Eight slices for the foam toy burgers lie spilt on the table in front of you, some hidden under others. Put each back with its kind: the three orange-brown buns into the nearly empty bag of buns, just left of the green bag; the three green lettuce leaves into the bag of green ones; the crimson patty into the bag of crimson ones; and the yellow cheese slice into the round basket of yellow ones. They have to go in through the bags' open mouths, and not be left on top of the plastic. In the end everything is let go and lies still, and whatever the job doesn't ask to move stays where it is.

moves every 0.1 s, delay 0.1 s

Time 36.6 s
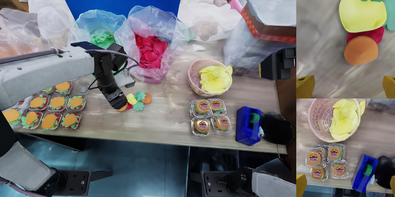C563 R588567304500590544600499502094 L466627313500600502562502421077

L512508493497506500500
L510506494498505500500
L508504495498504500500
L506504496498503500500
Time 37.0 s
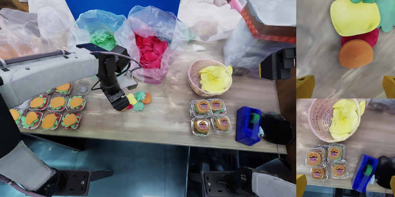C563 R588567304500590544600499502094 L468628313500600501559501420077

L506504496498503500500
L506503496498503500500
L506503496
L505503496
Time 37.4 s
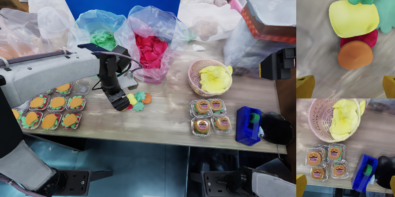C563 R588567304500590544600499502094 L469628313500600500558501419077

L502502498
hold
hold
hold
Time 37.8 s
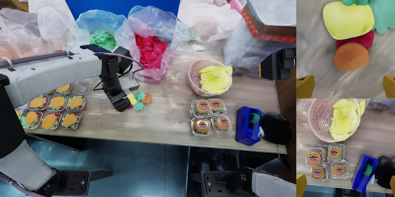C563 R588567304500590544600499502094 L469629312500600499557500418077

hold
L500513498
L501526495
L499536492
L495539488497499502500
L494532490497498502500
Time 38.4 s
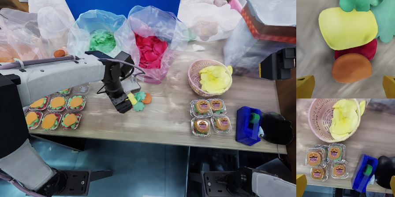C563 R588567304500590544600499502094 L471635313501600501556500417077

L494526490497498502500
L495517492498498501500
L495511492
L495507493498498501495
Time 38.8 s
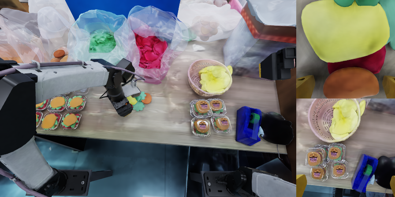C563 R588567304500590544600499502094 L470642312500600500556500417077

L496506493498498501495
L495506493498498501491
L495506493499498501491
L496505495499499501491
